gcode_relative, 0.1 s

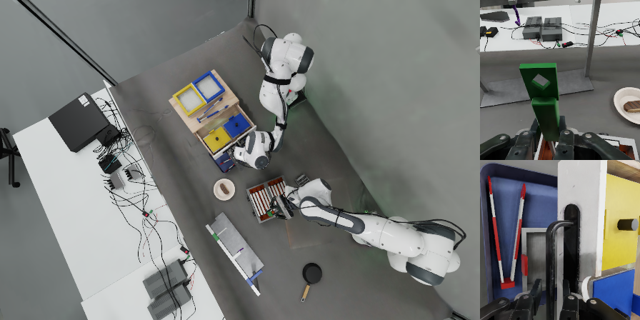R 415 -324 163, 6 -52 -85, 13 -84 53, 25. L 463 93 242, 78 2 -63, 1 -100 -2, 20. Camera 563 -58 1479, -8 -15 -99, -86 50 0

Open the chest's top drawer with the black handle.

T1 G91 G1 X0.0 Y0.0 Z0.0 A0.0 B0.0 C0.0 S25.5
T2 G91 G1 X13.2 Y-5.6 Z-0.5 A0.0 B-0.1 C1.0 S0.0
